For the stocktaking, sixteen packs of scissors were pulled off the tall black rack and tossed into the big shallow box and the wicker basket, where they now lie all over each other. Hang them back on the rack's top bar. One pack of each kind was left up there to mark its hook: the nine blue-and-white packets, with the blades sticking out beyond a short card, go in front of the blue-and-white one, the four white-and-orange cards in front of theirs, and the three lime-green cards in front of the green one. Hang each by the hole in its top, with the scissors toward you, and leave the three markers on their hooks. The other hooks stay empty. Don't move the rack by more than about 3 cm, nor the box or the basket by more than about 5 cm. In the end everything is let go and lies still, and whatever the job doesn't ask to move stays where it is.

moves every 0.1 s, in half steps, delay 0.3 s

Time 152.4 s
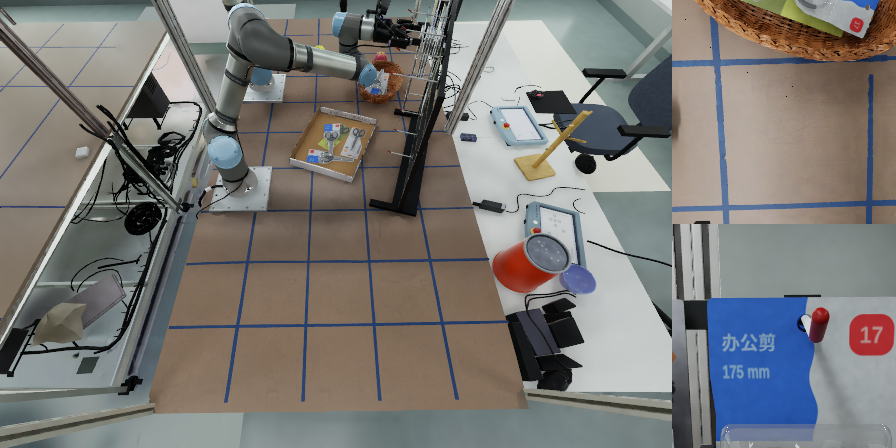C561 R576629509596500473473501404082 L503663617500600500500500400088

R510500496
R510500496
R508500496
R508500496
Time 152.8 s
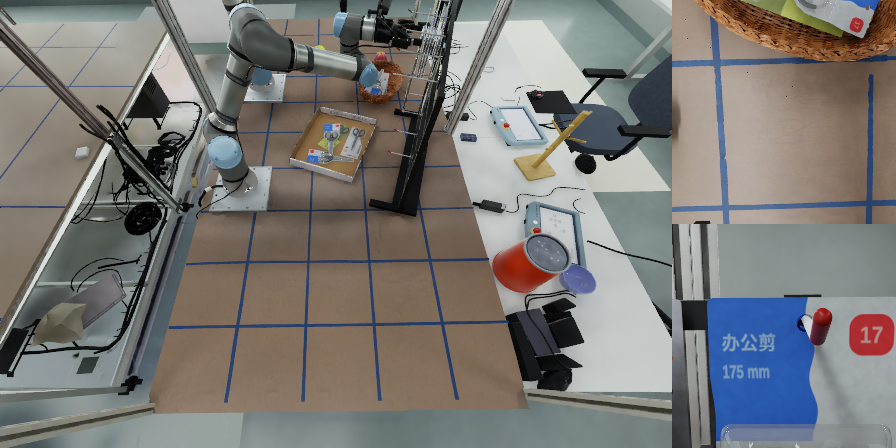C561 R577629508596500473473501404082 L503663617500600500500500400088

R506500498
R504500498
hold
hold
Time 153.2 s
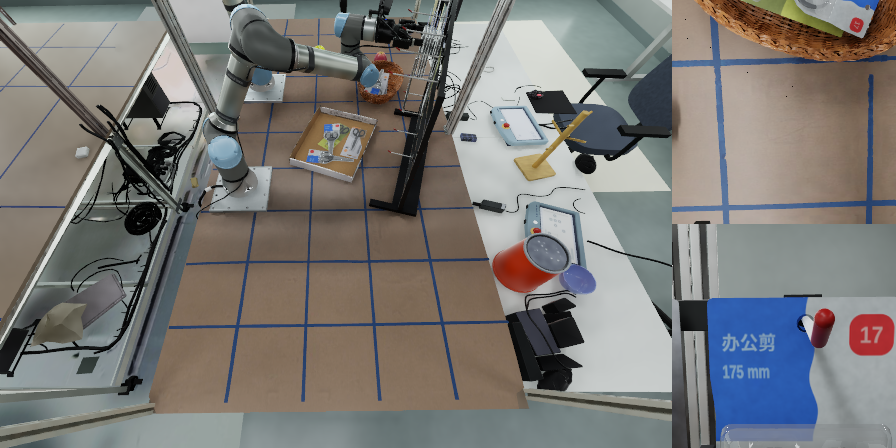C561 R578629508596500473473501404082 L503663617500600500500500400088

hold
R500502498500502500514
R500502498500502500506
R498502500500502500506
R496502500500500500506
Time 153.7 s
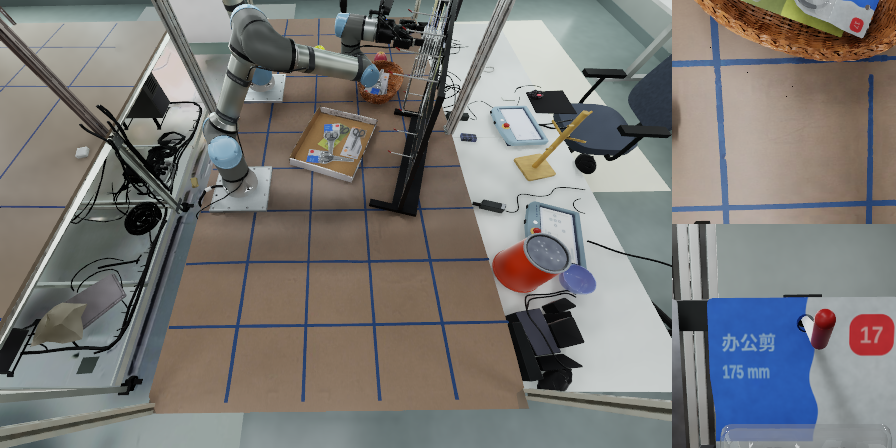C561 R578629508596500473473501404082 L503663617500600500500500400088

R496502502500500500506
R496502504
R496502502
hold
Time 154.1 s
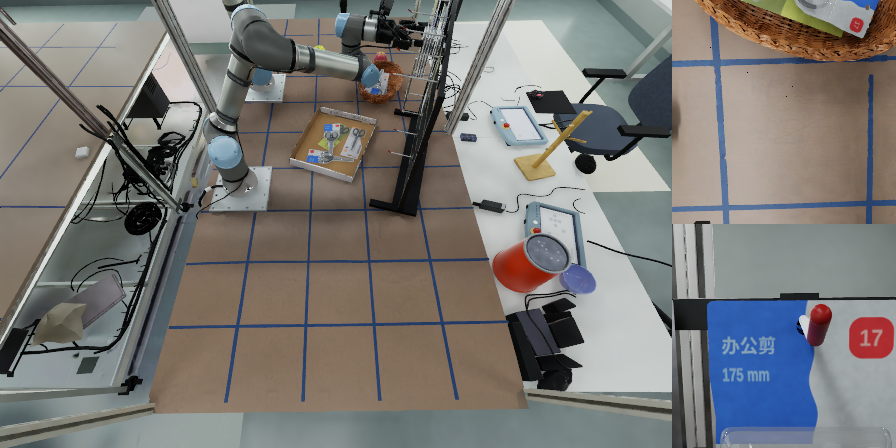C561 R578629508596500472472501404088 L503663617500600500500500400088

hold
hold
hold
hold
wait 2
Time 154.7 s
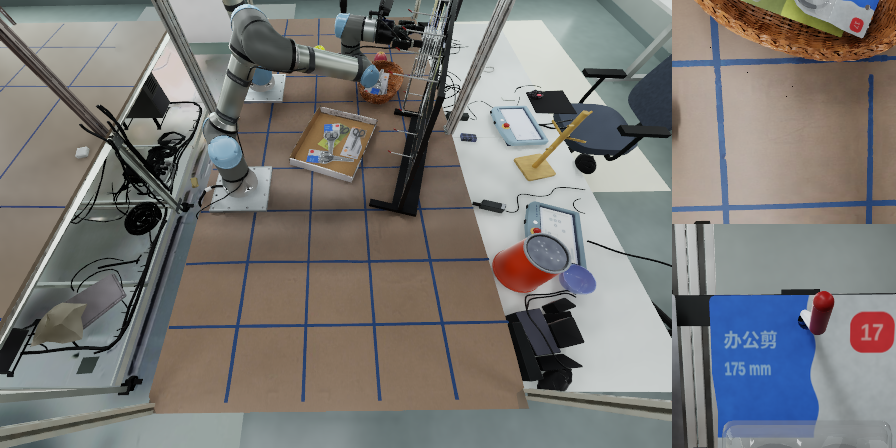C561 R577630508596501472472501404088 L503663617500600500500500400088

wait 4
R470500509496500506500
R400504524490498520500
R327514531481498534500
R306518529479498536500
R340516519483498530500
R392514510488498520500
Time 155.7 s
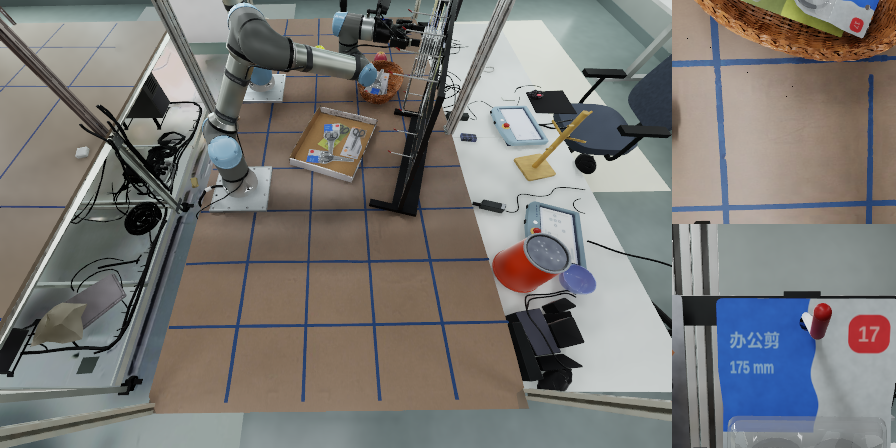C561 R571629510596504473473497404088 L503663617500600500500500400088

R440510503492500512500
R470506501496500506500
R486504500
R494502500
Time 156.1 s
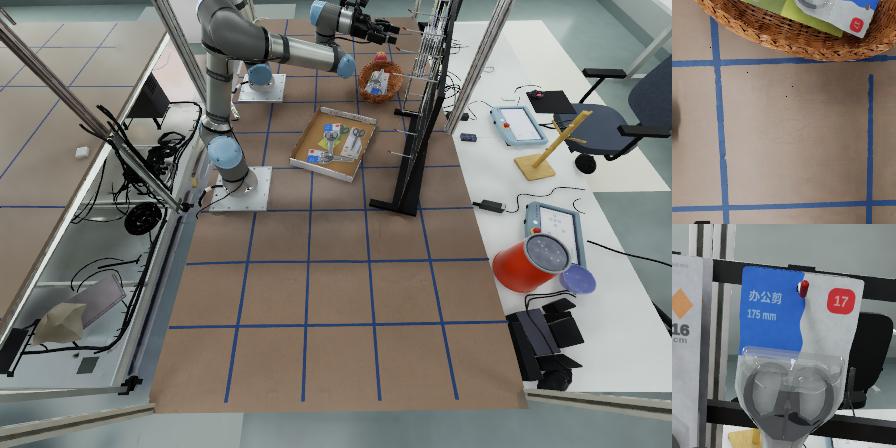C561 R553631512595514473475488404088 L503663617500600500500500400088

hold
hold
hold
hold
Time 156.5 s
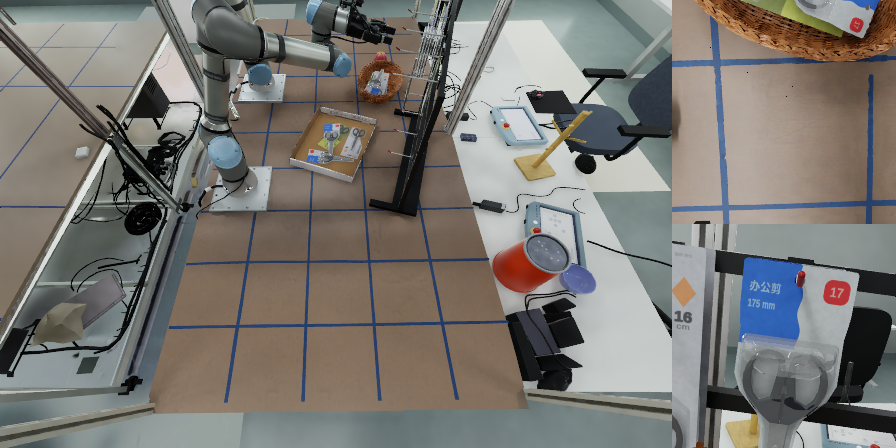C561 R551631512595515473475486404088 L503663617500600500500500400088

hold
R504502500496496504500
R506506500488494512500
R506512502480488520500
R504518500473484530500
R502526500465480539500
R496534498459476547500
R486544494455470553500
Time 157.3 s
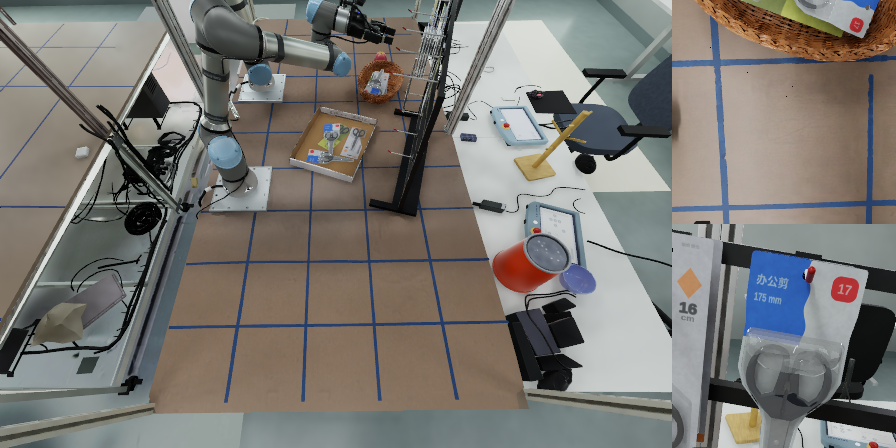C561 R552632513595519475479480404088 L503663617500600500500500400088

R474556490453466561500
R458566485451462567500
R440576479451458571500
R420584475453454575500
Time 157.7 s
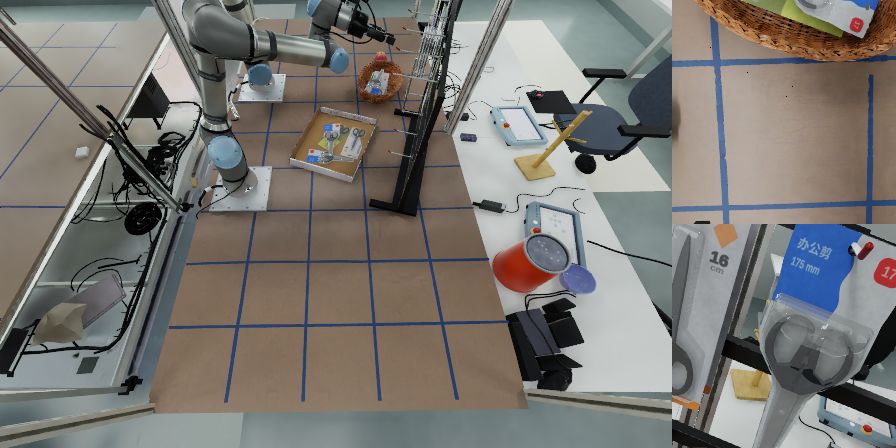C561 R551636513592533480494461408088 L503663617500600500500500400088

R399590470457452579500
R379592466461450581500
R359592462465450581500
R343588461471450581500
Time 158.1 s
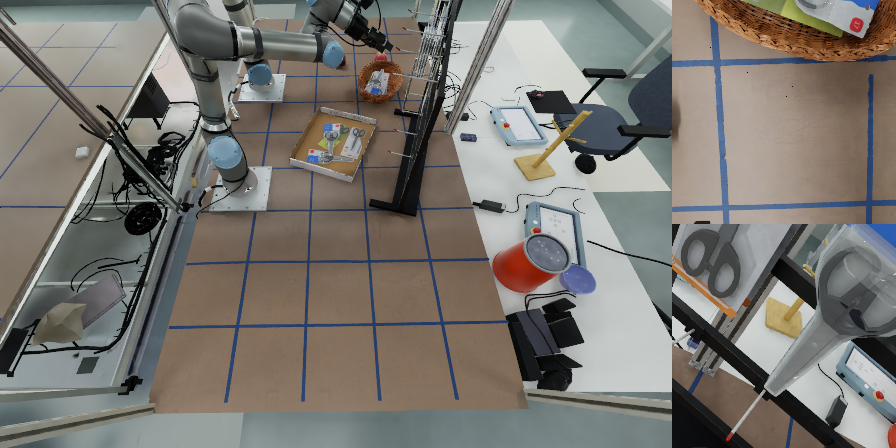C561 R544646510582556487524446419088 L503663617500600500500500400088

R329582459477450578500
R319576459483452576500
R315566461487456572500
R317556465493460566500
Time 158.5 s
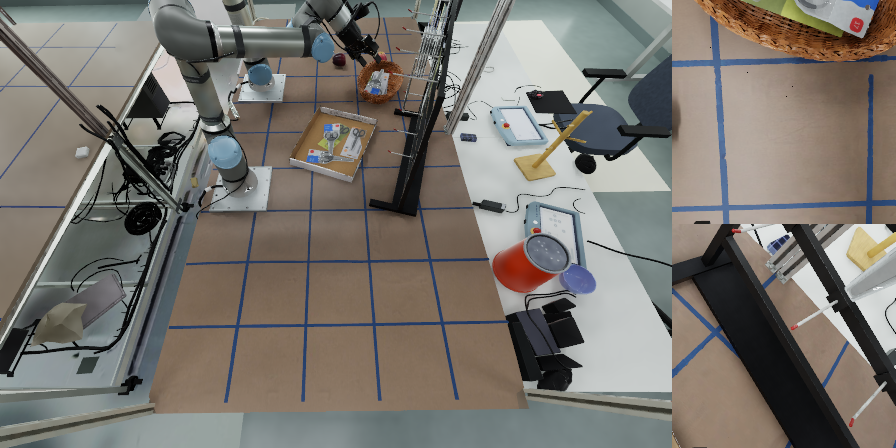C561 R528656506561579492557449436088 L503663617500600500500500400088

R327546469497464560500
R342536475499470554500
R362528478501474546500
R386520484503480536500
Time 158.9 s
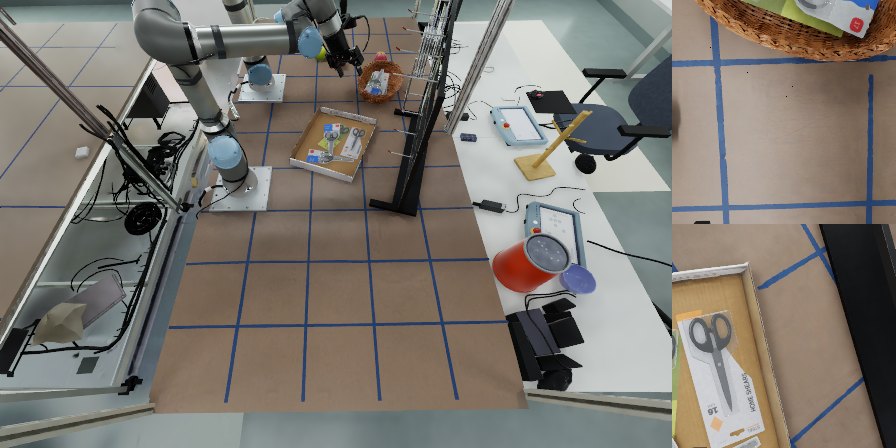C561 R506664501536593496580467451088 L503663617500600500500500400088

R416512489502486526500
R446508493502492518500
R468504497500496510500
R482502496500498506500
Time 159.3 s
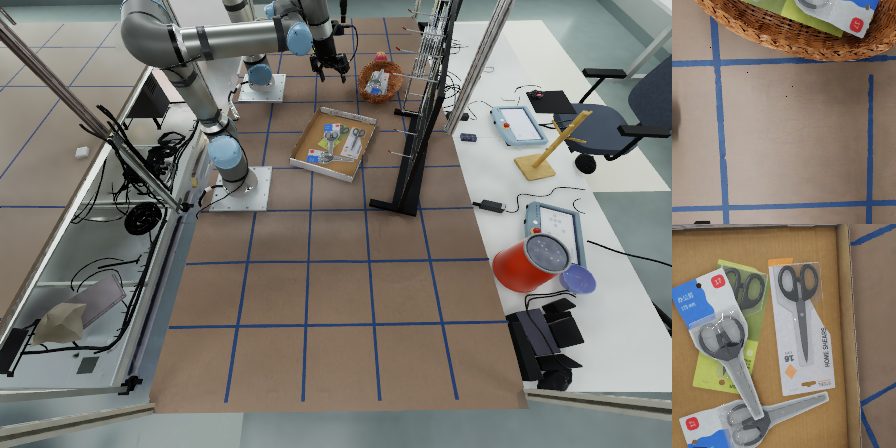C561 R490667499519598500590482459088 L503663617500600500500500400088

R492502498
R496500498
hold
hold
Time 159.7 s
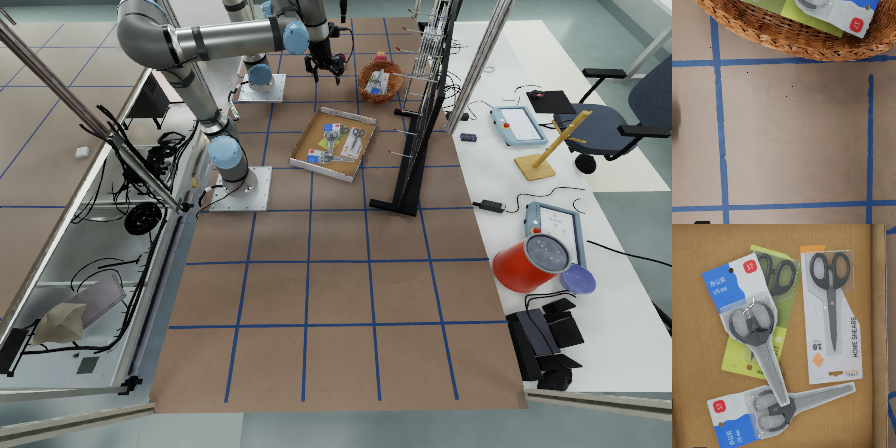C561 R486668499515599500591486461088 L503663617500600500500500400088

hold
R506518508500496500500
R522568526498490502500
R539642551494478504500
R547724577490468508500
R537698567490472508500
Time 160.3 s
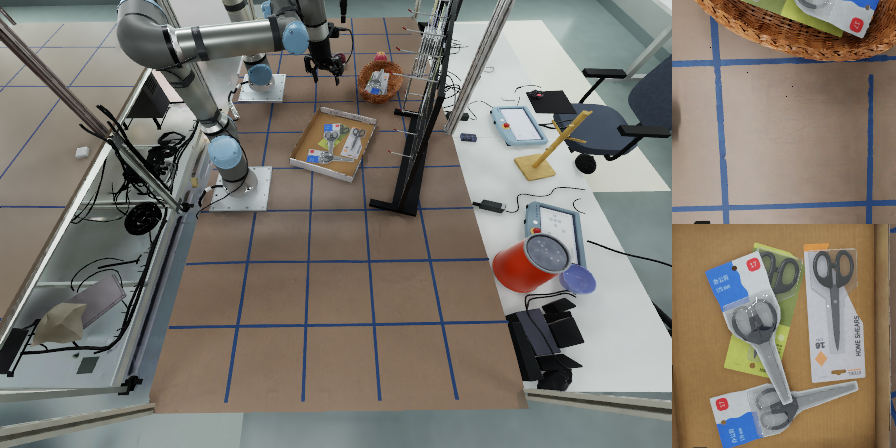C561 R487669499515599500591487461088 L503663617500600500500500400088

R525748576488464510500
R503778576488460510500
R495728560490466508500
R477742556490464510500
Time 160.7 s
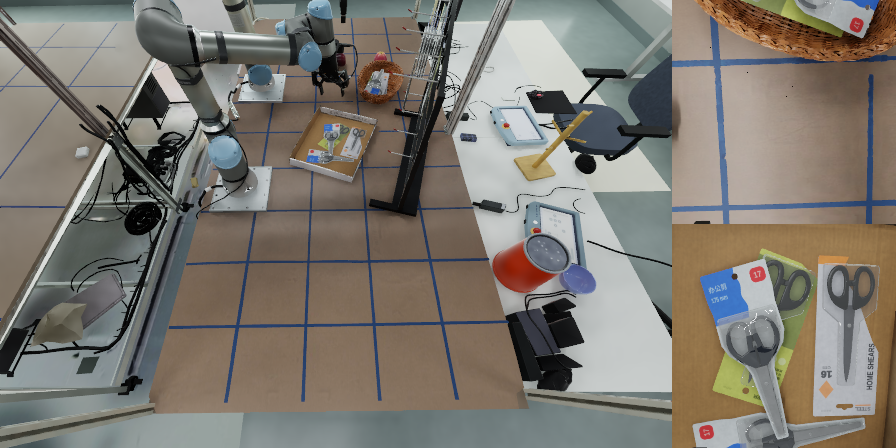C561 R492691507512599498595488473088 L503663617500600500500500400088

R463726547490468508500
R461692537492472508500
R466638525494480506500
R476586514496488504500
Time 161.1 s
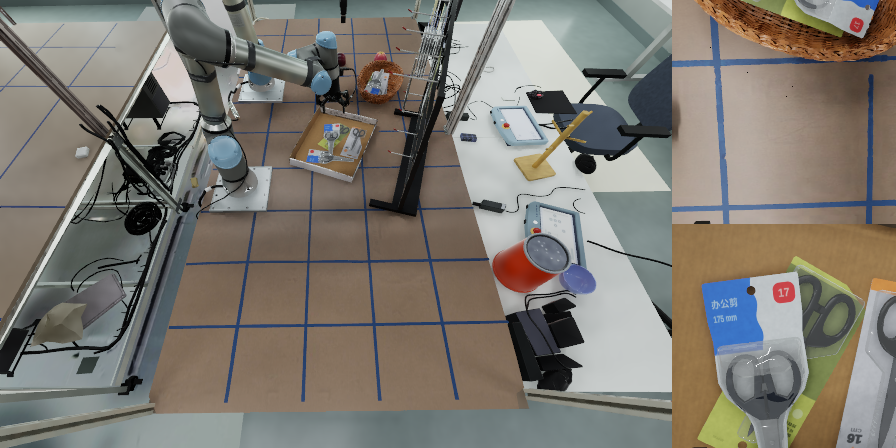C561 R491720514508600496599491488088 L503663617500600500500500400088

R486548506498494502500
R492524502
R496514500
R496508500
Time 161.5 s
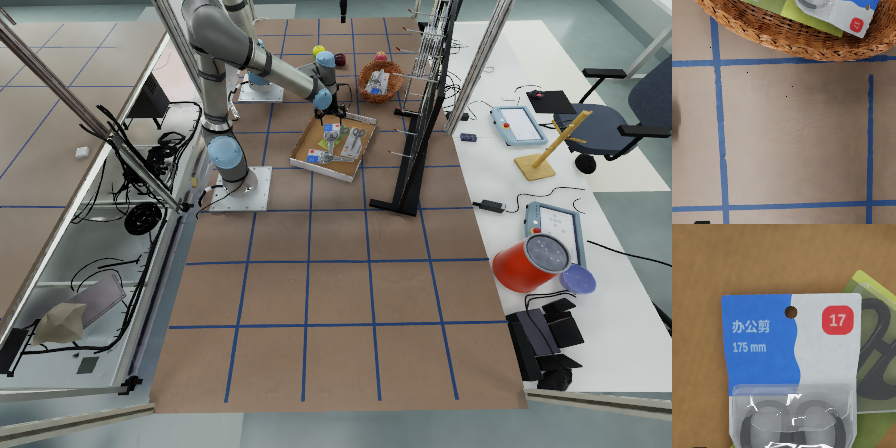C561 R488736517506600494600494496088 L503663617500600500500500400088

R498504500
hold
hold
hold
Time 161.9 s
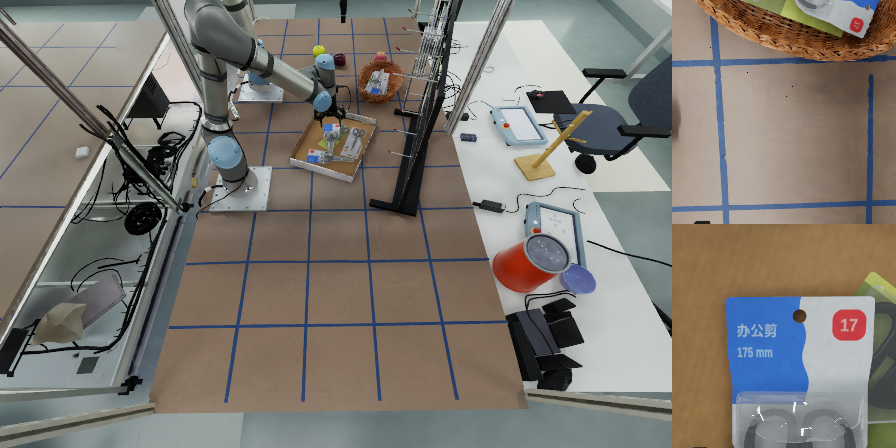C561 R487738517506600494600494496088 L503663617500600500500500400088

hold
R500500500
R500502500
R500504500
R500506500
R500508500
R500510500502500500500
R502510500
R502510500
R502510500
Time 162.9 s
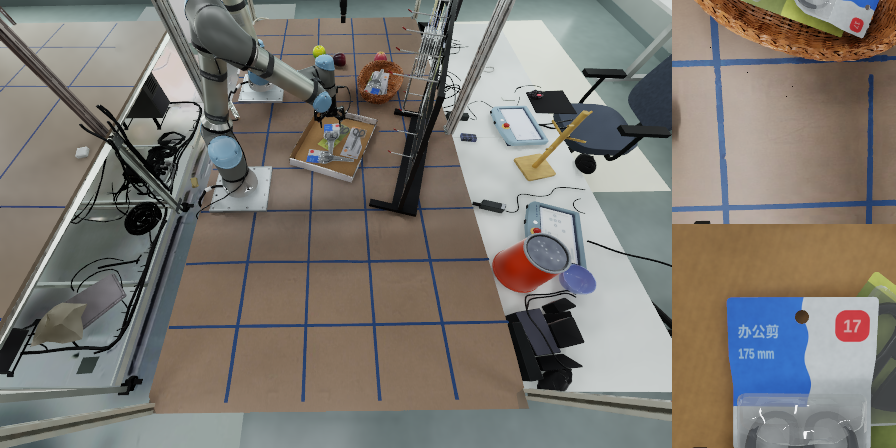C561 R487739517506600494600494496088 L503663617500600500500500400088

R502510498502500500500
R500508498
R500508498
R500506500
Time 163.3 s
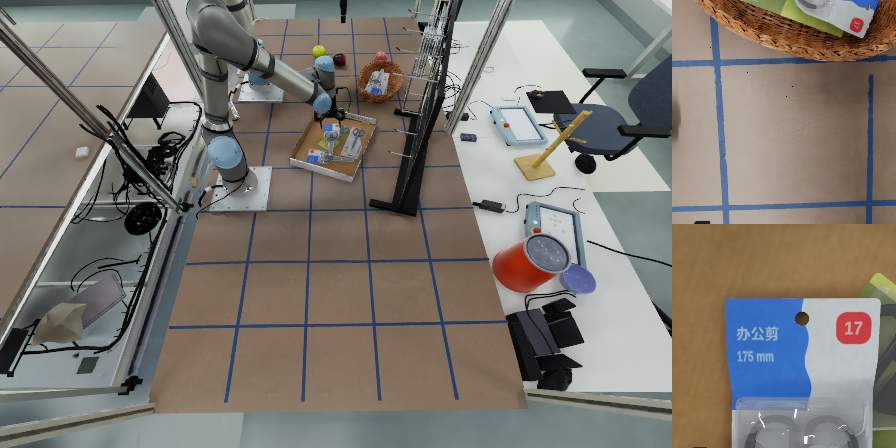C561 R487740517506600495600494496088 L503663617500600500500500400088

R500508500502500498500
R500508500
R500508500
R502508498
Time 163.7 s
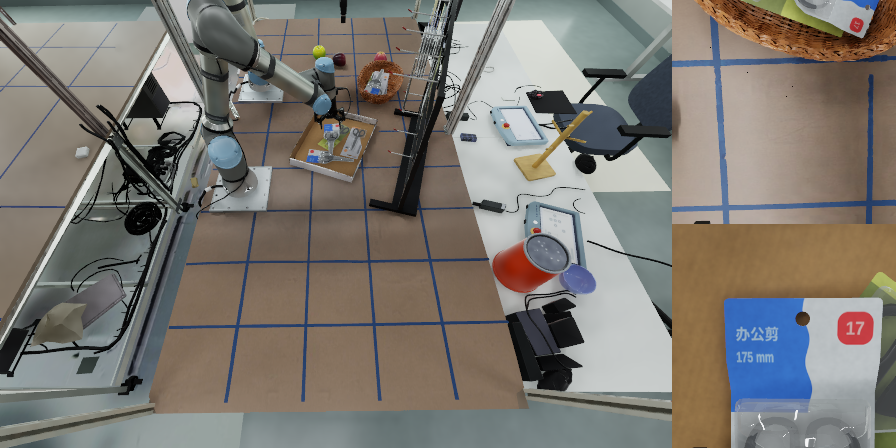C561 R487741517506600495600493496088 L503663617500600500500500400088

R502508498
R502510498502498500500
R500510500
R500510500
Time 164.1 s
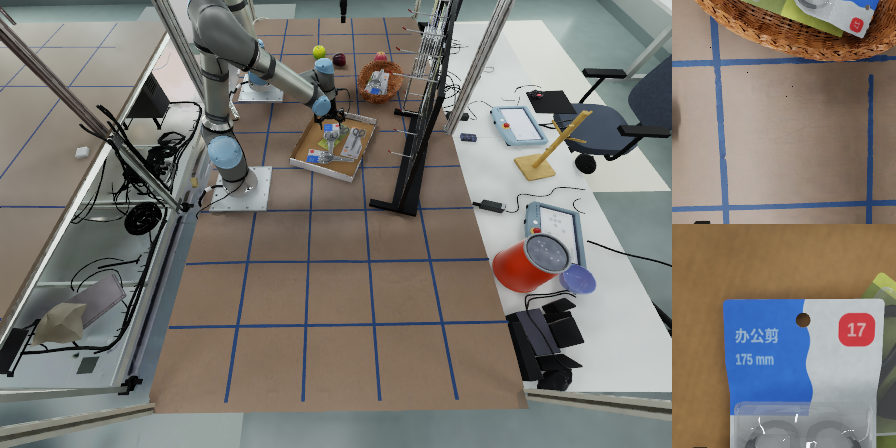C561 R487741517507600496600493496088 L503663617500600500500500400088

R500510500
R500510500502500500500
R502508498
R502508498
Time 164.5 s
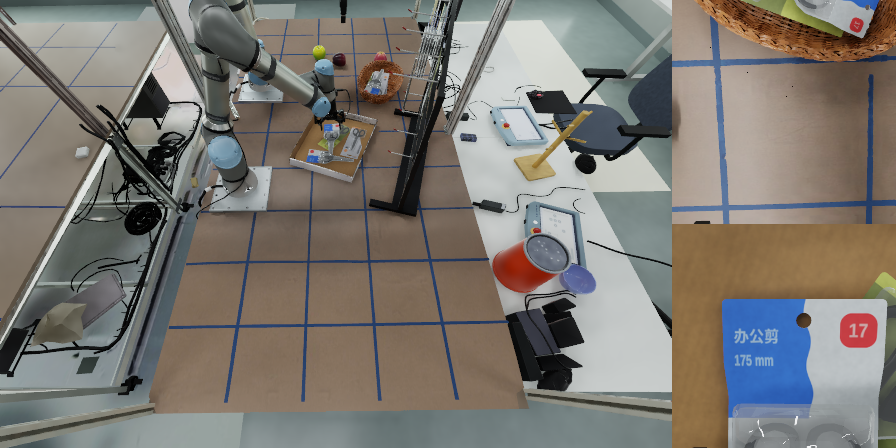C561 R487742517507600496600493497088 L503663617500600500500500400088

R502506498
R500508500502500500500
R500508500
R500508500
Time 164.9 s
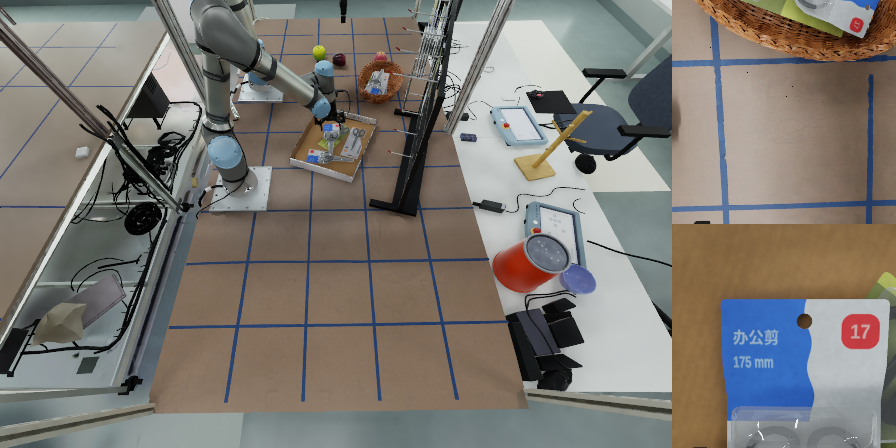C561 R487743517507600497600493497088 L503663617500600500500500400088

R500508500
R502508500502500500500
R502510498
R502510498
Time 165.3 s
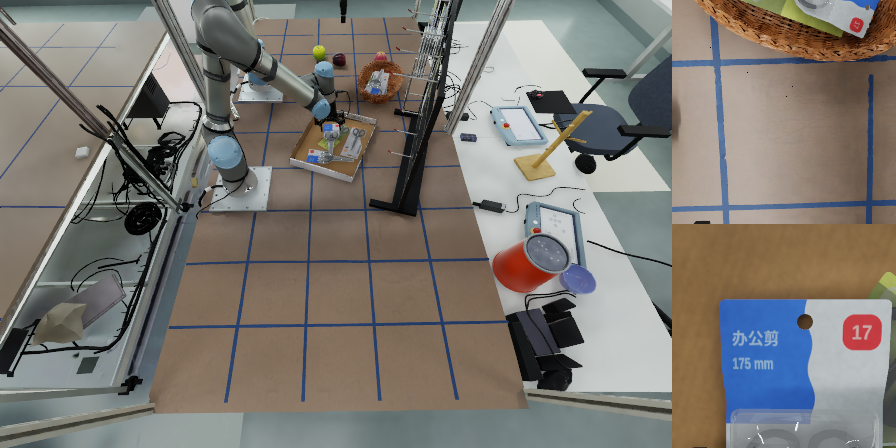C561 R487744517507600497600493497088 L503663617500600500500500400088

R500510498
R500510500502500500500
R500508500
R500508500
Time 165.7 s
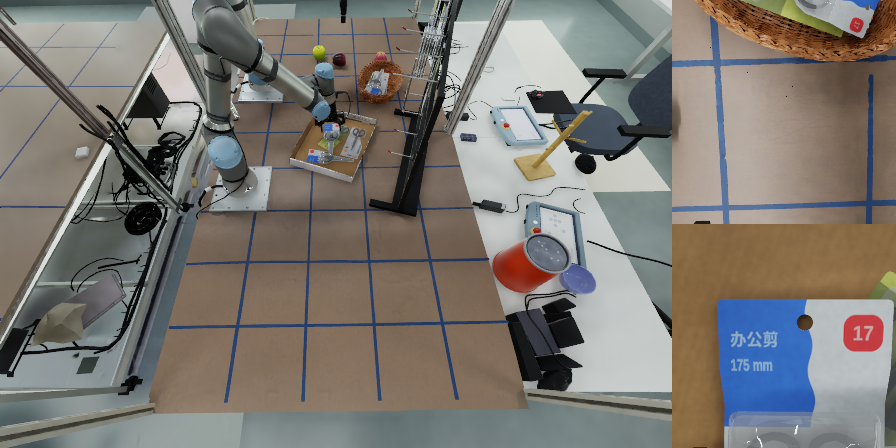C561 R488745517507600498600493497088 L503663617500600500500500400088

R502508500
R502508500
R502510500
R502510498
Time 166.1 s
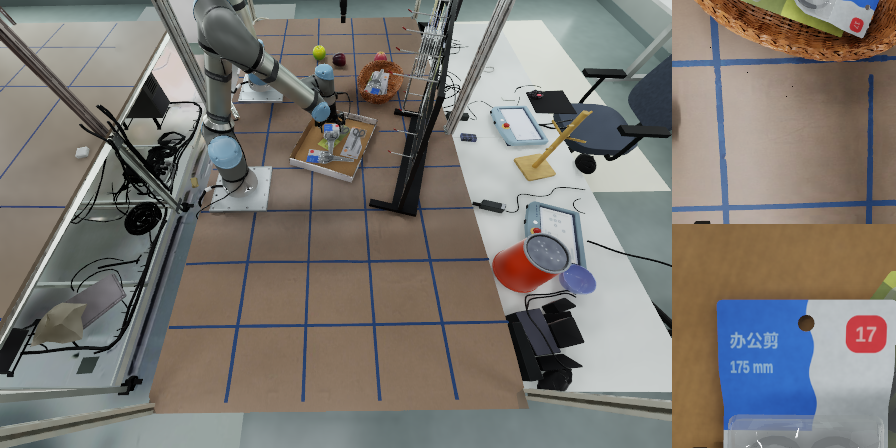C561 R487746517507600498600492497088 L503663617500600500500500400088

R500510498
R500510498
R500508500
R502508500
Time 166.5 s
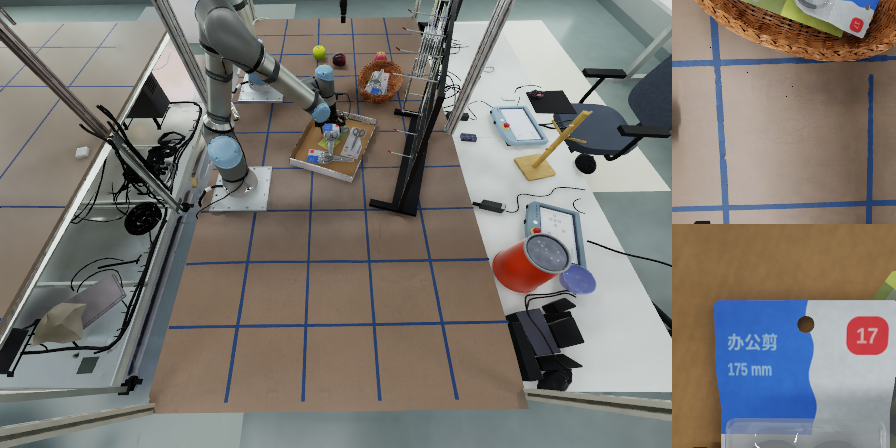C561 R488747517508600498600492497088 L503663617500600500500500400088

R502508500
R502510500
R502510500
R502510500
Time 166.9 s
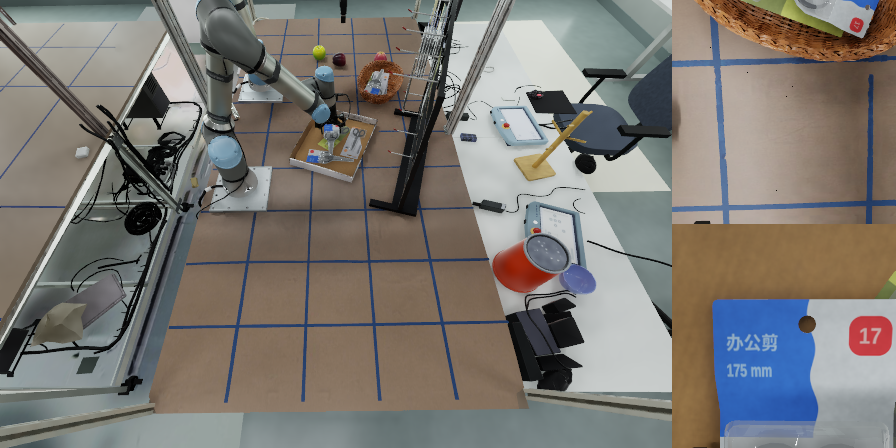C561 R488748517507600498600492497088 L503663617500600500500500400088

R500510500
R500504500
hold
hold
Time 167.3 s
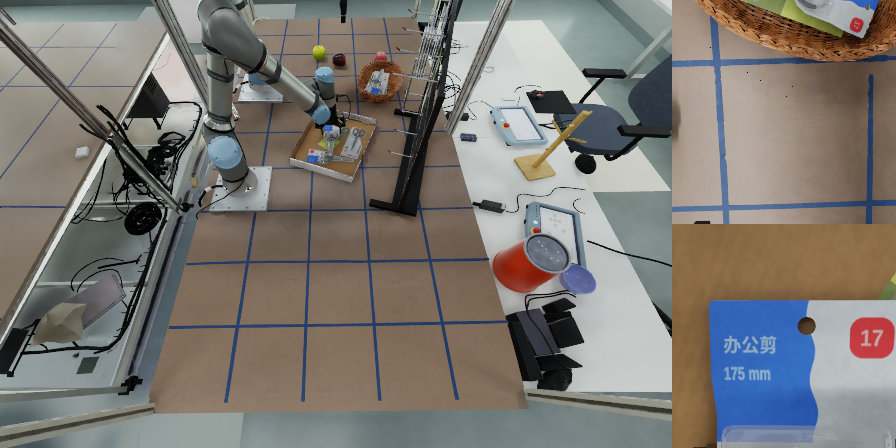C561 R488749517508600498600492497088 L503663617500600500500500400088

hold
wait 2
R500498500502500500460
R500498498502500500460
R500498500502500498460
